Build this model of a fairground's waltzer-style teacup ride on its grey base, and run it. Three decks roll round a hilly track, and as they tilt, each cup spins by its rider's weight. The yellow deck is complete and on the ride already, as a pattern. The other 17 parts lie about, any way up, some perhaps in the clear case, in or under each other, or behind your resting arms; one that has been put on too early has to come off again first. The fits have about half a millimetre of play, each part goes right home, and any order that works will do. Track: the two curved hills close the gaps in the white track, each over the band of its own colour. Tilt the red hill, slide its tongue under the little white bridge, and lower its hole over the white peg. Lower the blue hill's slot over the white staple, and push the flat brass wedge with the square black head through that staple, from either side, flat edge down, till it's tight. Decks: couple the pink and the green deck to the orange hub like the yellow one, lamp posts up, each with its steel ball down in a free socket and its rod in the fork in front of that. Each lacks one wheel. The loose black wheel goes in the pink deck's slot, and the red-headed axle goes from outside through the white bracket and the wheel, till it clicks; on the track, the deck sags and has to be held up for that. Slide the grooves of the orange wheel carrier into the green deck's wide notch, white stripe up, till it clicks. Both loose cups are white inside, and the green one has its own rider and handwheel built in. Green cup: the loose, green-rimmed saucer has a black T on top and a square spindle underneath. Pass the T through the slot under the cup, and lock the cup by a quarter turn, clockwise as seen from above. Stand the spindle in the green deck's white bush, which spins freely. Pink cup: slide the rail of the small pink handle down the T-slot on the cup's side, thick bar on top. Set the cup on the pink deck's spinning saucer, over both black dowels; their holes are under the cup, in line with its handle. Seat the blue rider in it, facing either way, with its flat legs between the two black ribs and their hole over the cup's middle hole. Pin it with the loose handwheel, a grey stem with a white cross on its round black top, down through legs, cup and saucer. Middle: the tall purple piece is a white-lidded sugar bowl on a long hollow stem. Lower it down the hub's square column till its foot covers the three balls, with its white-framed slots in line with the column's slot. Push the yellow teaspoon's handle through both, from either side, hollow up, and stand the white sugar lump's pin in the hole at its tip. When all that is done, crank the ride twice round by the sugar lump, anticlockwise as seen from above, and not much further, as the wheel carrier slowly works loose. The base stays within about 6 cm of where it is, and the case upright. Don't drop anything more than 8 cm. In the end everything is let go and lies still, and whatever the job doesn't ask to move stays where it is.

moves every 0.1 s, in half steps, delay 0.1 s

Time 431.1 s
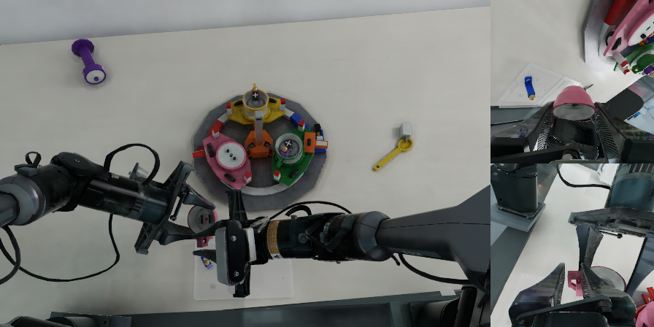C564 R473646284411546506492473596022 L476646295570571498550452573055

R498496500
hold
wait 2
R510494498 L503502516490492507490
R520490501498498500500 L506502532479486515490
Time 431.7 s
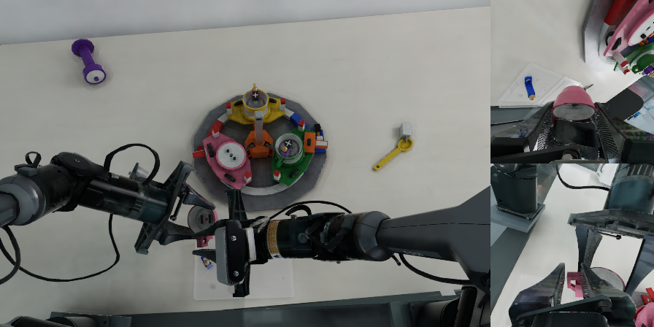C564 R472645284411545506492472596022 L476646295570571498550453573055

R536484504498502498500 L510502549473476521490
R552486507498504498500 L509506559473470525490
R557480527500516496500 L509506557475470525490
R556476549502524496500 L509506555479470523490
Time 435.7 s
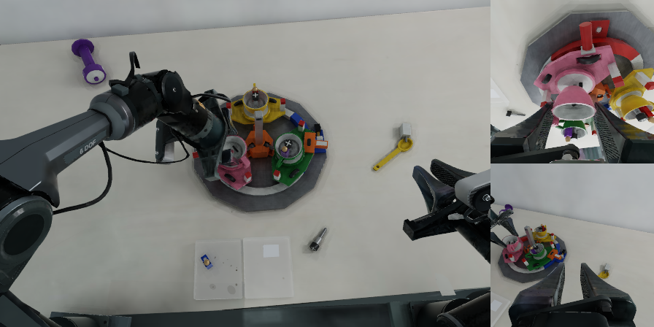C564 R558613304469540586594499534022 L487648331539591511494490599055

R511520485492508506500
R509520488492506506500
R504518492492504502500
R500516496494500500500
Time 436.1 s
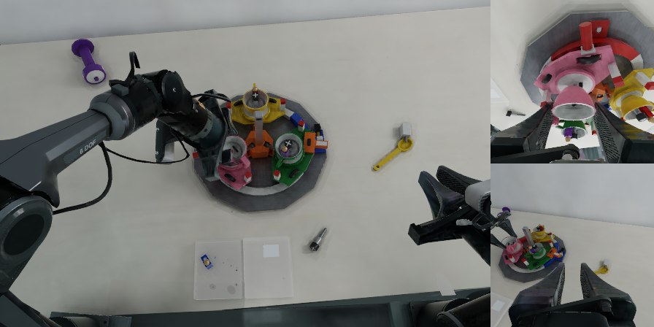C564 R560614302471540587595503531022 L487648331539591511494490599055

R500516498
R500512498
R498514498
R498510498
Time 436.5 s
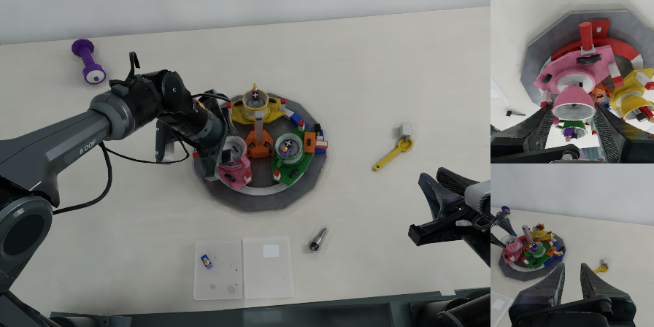C564 R560615302471541586595503531022 L487648331539591511494490599055

R500508500
R500504500
hold
hold
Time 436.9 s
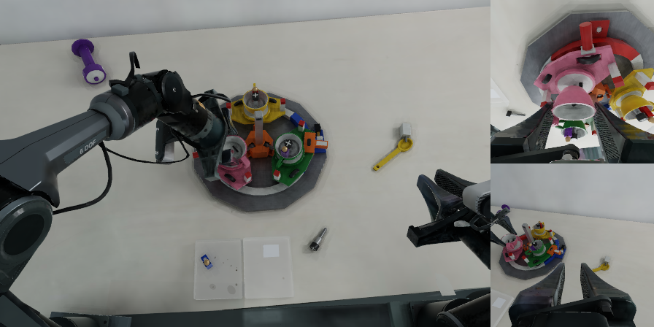C564 R560616302471542586595504531022 L487648331539591511494490599055

hold
hold
L498500502
L494502502502498500490
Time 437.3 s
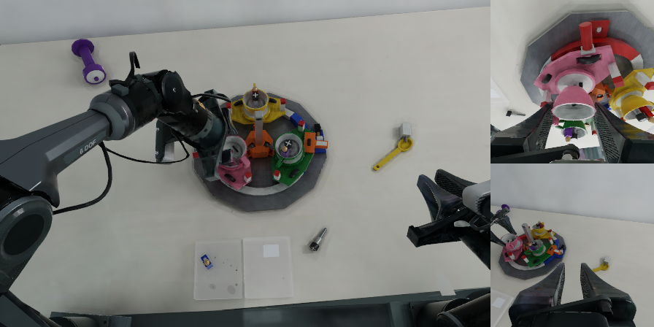C564 R560616302471542586595504531022 L487648331539591511494490599055

L494504502
L496504504
L498502504
L498504504
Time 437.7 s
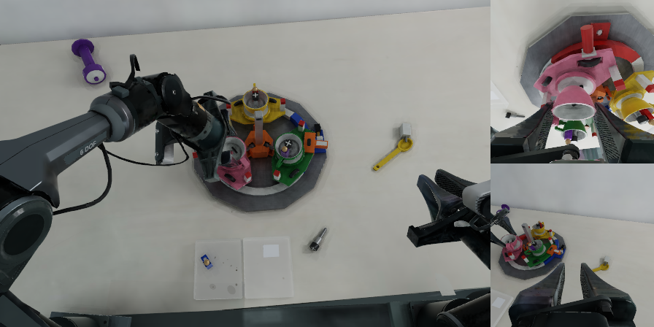C564 R560616302471542586595504531022 L487649331539592512494490599055

L496506504
L496508502
L496512502
L494516502
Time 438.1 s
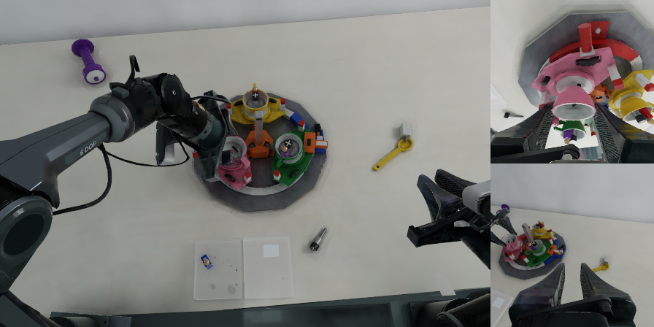C564 R560616302471542586595504531022 L487649332539591513494489599055

L494516502
L494514502
L494514500
L494514500
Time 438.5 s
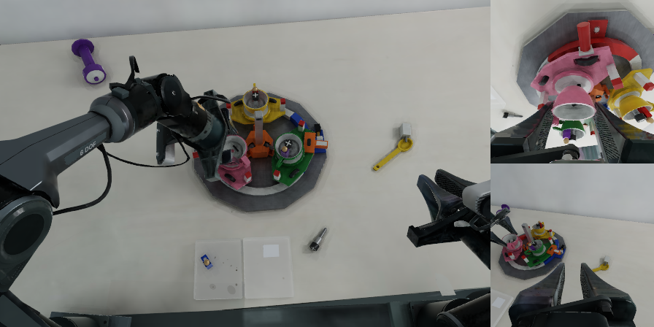C564 R560616302471542586595504531022 L487649332540591513493488599055

L494514500
L494514500
L494514500
L494512500
L496512500
L496510500
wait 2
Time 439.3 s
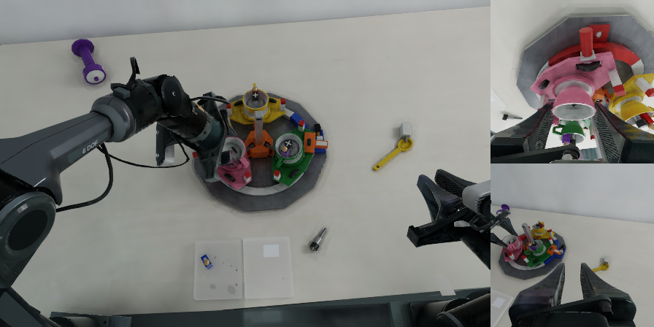C564 R560616302471542586595504531022 L487651332539591512493490599055

hold
L500500500500502500514
L500500500500502500507
hold
L502490500
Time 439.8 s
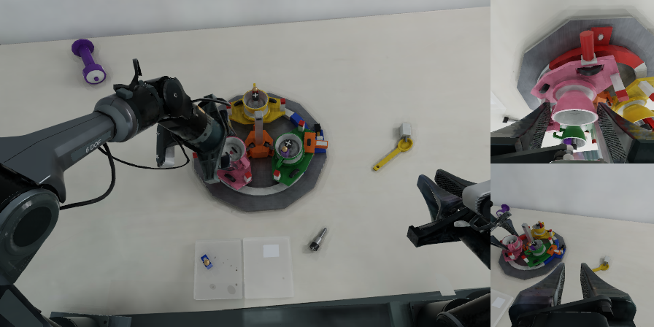C564 R560616302471542586595504531022 L486653332538592511494491599063

L502484502
L502484502
L502486502
R478492505488494503500 L498476500
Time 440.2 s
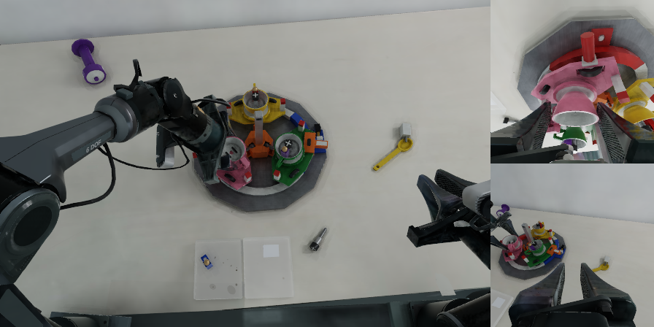C564 R560616302471542586595504531022 L486652332538592511494491599062

R455484512476486505500 L494468498500498498500
R431476517468482506500 L482456495502500500500
R419472518466480506500 L476448493504502500500
R439480513474488507500 L480458495
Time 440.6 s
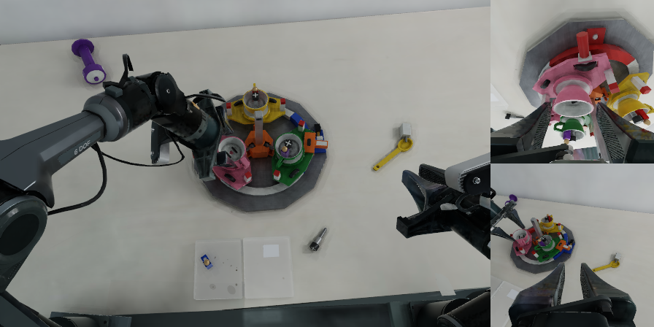C564 R553615304464554576592509538022 L485647332539591513494488599062

R441486511476490501500 L474458493512508503500
R431492511472488499500 L466456490520516507500
R433492511474490501500 L467460488520518507500
R429496509476490499500 L465464488520520507500
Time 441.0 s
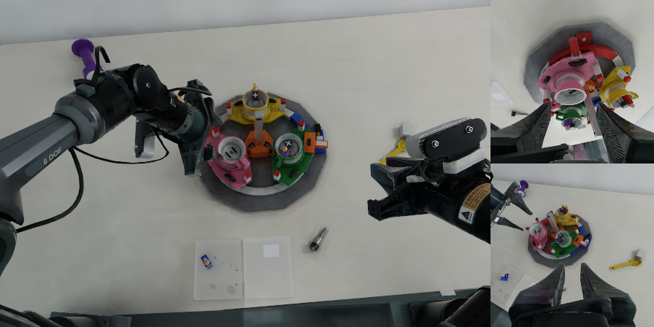C564 R542614306459566563589515542022 L480639331539590519499480598062

R422500504474490497500 L465468486520520509500
R416502504472490497500 L465468484522520509500
R416506500474492495500 L465470484521518511500
R416512494476492493500 L465470486521518511500
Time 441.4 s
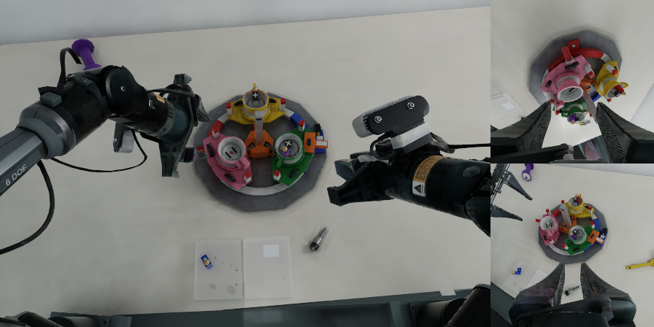C564 R529615307459576549587518545022 L475633329537589525510469595062

R414516490476492493500 L465470488523518511500
R440508493484496495500 L476480493518514507500
R442510489486496495500 L476480493518512507500
R435518485484494493500 L474478493520514509500
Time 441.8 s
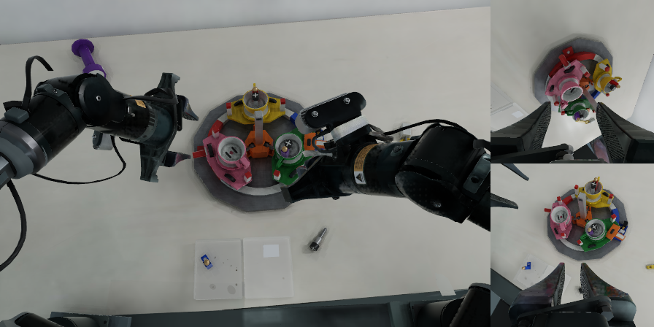C564 R517619306462584537586519547022 L470628327536588531520460589062

R425524482481494489500 L469474488523516511500
R445516485486496493500 L476480493518512509500
R445518479486498493500 L476482493518512509500
R441522475486496491500 L472482491519514511500
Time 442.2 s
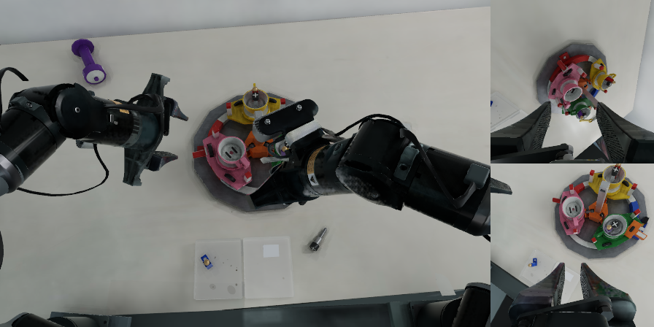C564 R507624304466590529586517549022 L466624325535586537529452583062

R429530470485496489500 L469478486523516513500
R449520477488498493500 L476484491517512511500
R453522474488498493500 L476484491517512511500
R448528467488498491500 L475482489519512513500
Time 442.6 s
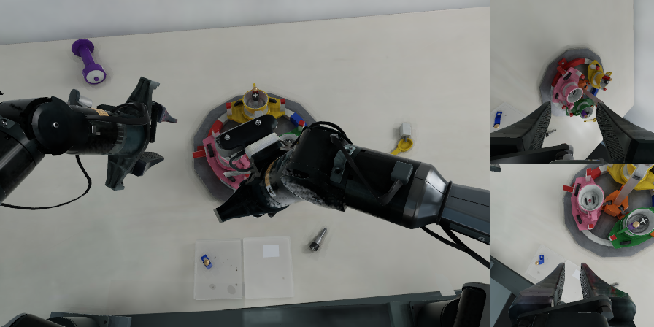C564 R497630300472594522585514551022 L461621322533584543538446575062

R440536461487496487500 L471480487521514515500
R456526468490498492500 L478484491517510511500
R460526466490498492500 L476486491517510511500
R456532460491498490500 L475486489519512513500
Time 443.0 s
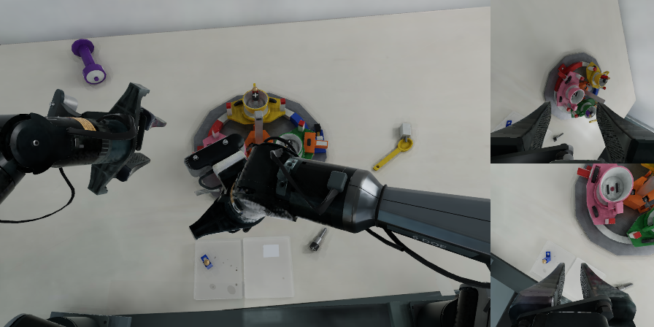C564 R489637295478596516585510552022 L458618320531581549546442567062

R448540455491498488500 L471482487521514517500
R462528464492498492500 L478486491515512513500
R466530462492500492500 L478486491517512513500
R464534456493500490500 L477488487519512515500
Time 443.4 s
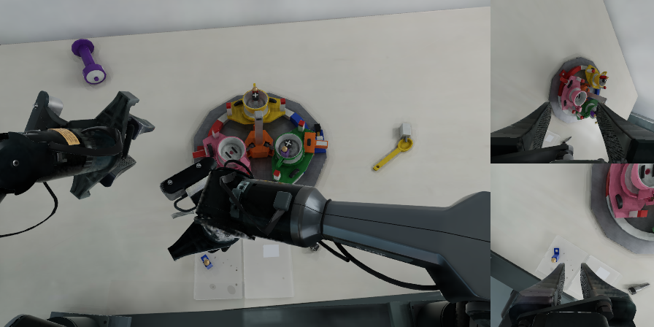C564 R482644288485598512584506554022 L453616317529579555555440558062

R460544450493500486500 L473486483521514517500
R472530461495498490500 L481490489515510513500
R479534471494500494500 L475488485519512517500
R479542479496500496500 L467486478525514523500
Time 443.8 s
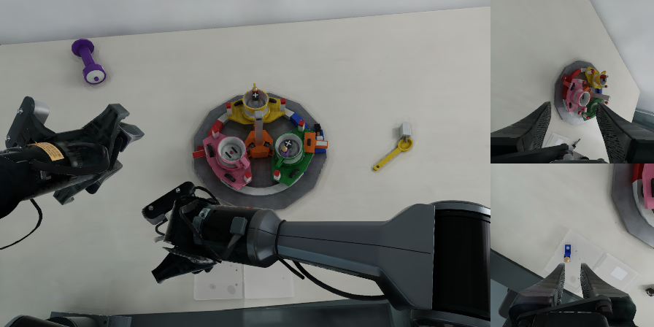C564 R477652282492599509583501555022 L450614314527575560563439548062

R483532485 L461484474531518530500
R488514491 L459484472532518532500
R488494495498502506500 L461486472530518534500
R488488499498502506500 L461488472530518536500
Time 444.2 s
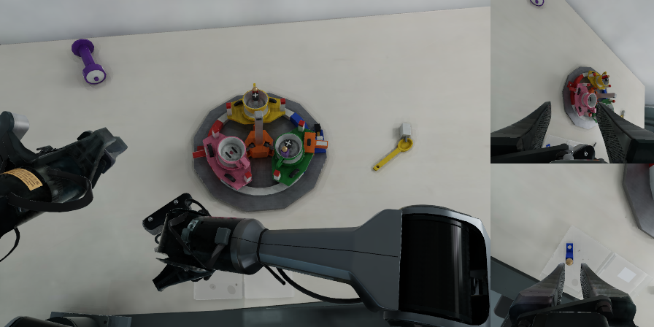C564 R476658280497600508583498556022 L444612308522569569576443533062

R488490497498502506500 L463492472530518536500
R488490497500502506500 L465494474530516538500
R492492498 L467494474528516537500
R494492500 L467494474528514537500
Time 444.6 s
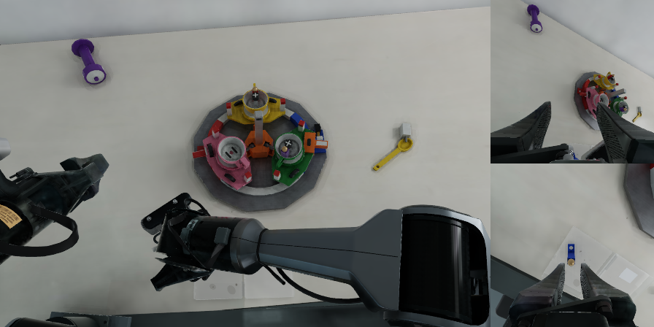C564 R476657280496600508583499555022 L438611303517561578588455516062

R496494500 L469498474528514539500
R498494500 L471500477526512539500
R498494500 L479498487519508527500
R498494500 L483498489517506525500
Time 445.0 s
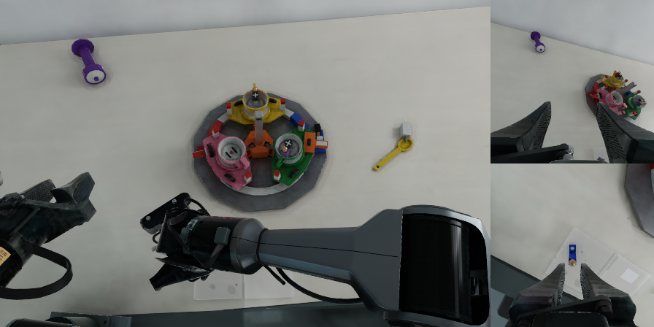C564 R475657280495600508584500555022 L433611298511552585596473504062

R500496500 L485498489515506523500
L485500489515506523500
L488498493511504519500
L490498496511504517500
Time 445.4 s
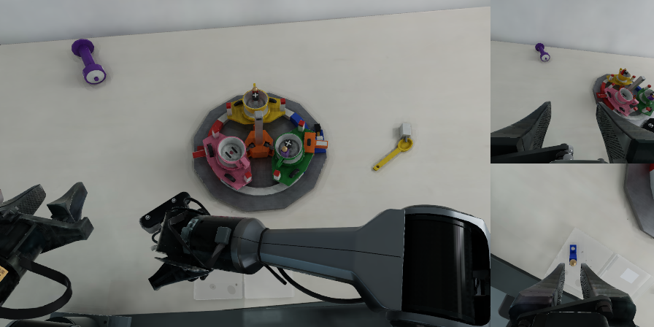C564 R475656280494600508584501555022 L430612295508547588599486499062

L490500494511504517500
L488500493513504519500
L488500491513504521500
L492498496509502514500
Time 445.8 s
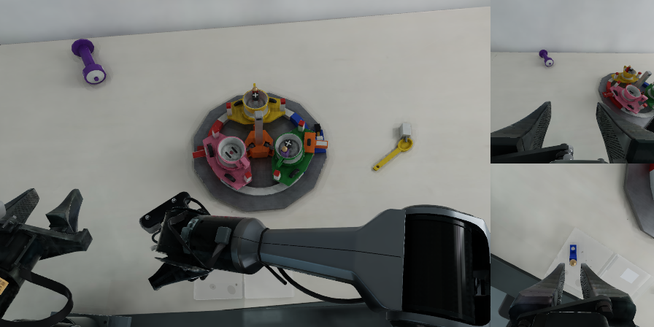C564 R475656280494600508584501555022 L428613294505543590600495496062

L496496500506502508500
L500496504
L502496504
L502496504
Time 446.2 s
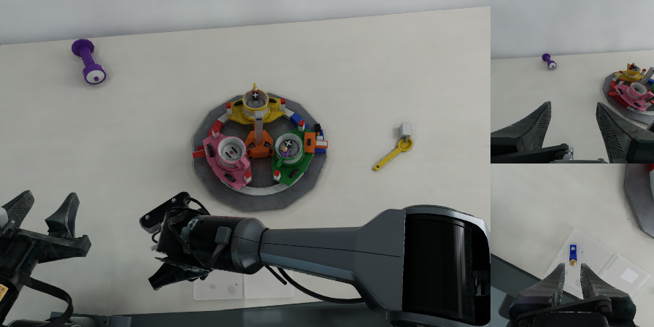C564 R475656280494600508584501555022 L427613293504541591600501496062

L502496504
L502496502
hold
hold
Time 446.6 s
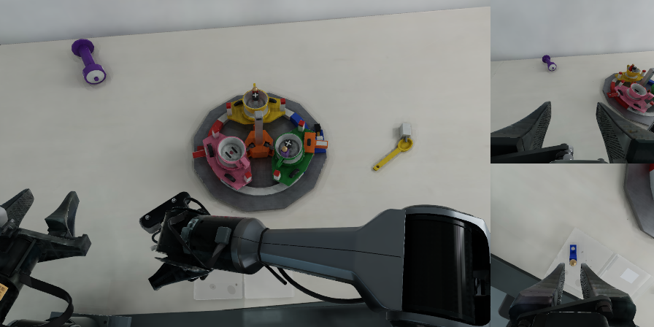C564 R475656280494600508584501555022 L427613293504540592600501495062

hold
R500518504498498500500
R500532506
R500532506
R500538508
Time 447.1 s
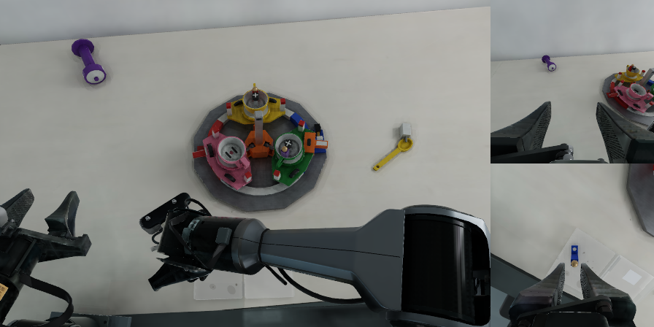C564 R474658280493599508584502555022 L428613293504540592600501495062

R502538508
R502534508
R504532506
R504530506
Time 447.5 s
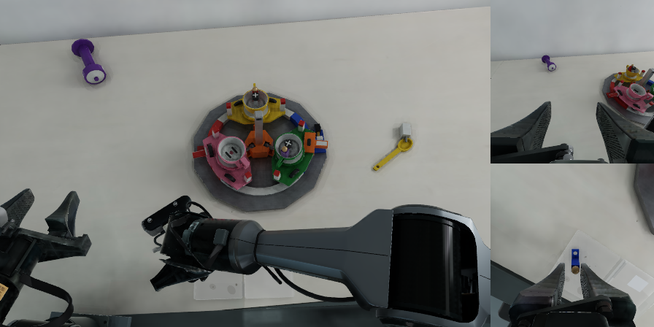C564 R474661280493599507584502555022 L428613293504540592600501495062

R504532506
R504530508
R504528508
R504526508
